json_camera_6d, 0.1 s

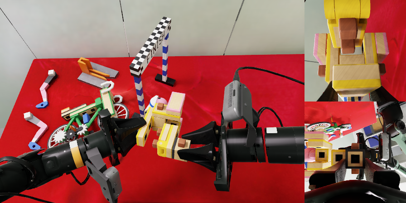R 68 87 414, -87 13 47, -30 63 -72, 31. L -27 61 479, 87 -33 37, 0 75 66, 31. Camera 693, -4 -52 -85
{"right": {"position": [0.068, 0.087, 0.414], "rotation": [0.389, 0.767, 0.511, -0.299, 0.629, -0.717], "gripper": 0.031}, "left": {"position": [-0.027, 0.061, 0.479], "rotation": [0.494, 0.571, -0.656, 0.004, 0.753, 0.658], "gripper": 0.031}}

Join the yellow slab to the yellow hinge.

{"right": {"position": [0.061, 0.081, 0.422], "rotation": [0.386, 0.764, 0.517, -0.287, 0.633, -0.719], "gripper": 0.000}, "left": {"position": [-0.028, 0.059, 0.474], "rotation": [0.492, 0.564, -0.664, 0.026, 0.752, 0.658], "gripper": 0.000}}
